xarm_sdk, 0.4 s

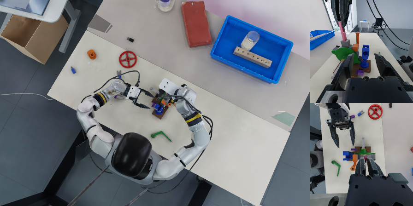R 322 -17 183, 6 47 -88, 99 -14 -1, 6. L 260 45 126, 1 -99 -13, -100 -1 0, 49. Camera 49 -72 1468, 16 7 -98, 40 -91 0
right.set_servo_cartesian([321.9, -17.1, 183.0, -179.6, -28.4, 82.0])
right.set_gripper_position(58)
left.set_servo_cartesian([260.4, 45.0, 126.0, 178.0, -82.7, -87.6])
left.set_gripper_position(508)

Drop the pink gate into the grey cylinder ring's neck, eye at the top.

right.set_servo_cartesian([321.6, -15.4, 172.6, -179.9, -28.6, 82.6])
right.set_gripper_position(0)
left.set_servo_cartesian([260.6, 45.0, 126.1, 177.6, -82.7, -87.2])
left.set_gripper_position(516)
